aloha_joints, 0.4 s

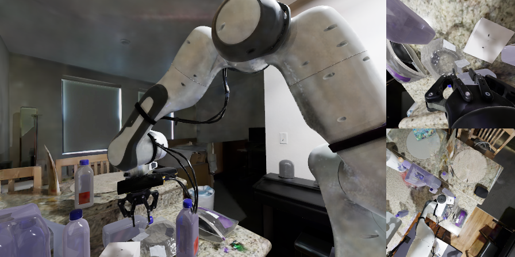R joints 36 22 -22 -118 5 136 35, 564 135 84, -3 -9 -100, 38 92 -9, 46. Camera 30 398 406, 71 -71 1, -71 -71 -2
[0.630, 0.380, -0.385, -2.056, 0.091, 2.370, 0.607, 0.53]

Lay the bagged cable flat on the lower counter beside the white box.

[0.645, 0.337, -0.398, -2.037, 0.048, 2.286, 0.636, 0.52]
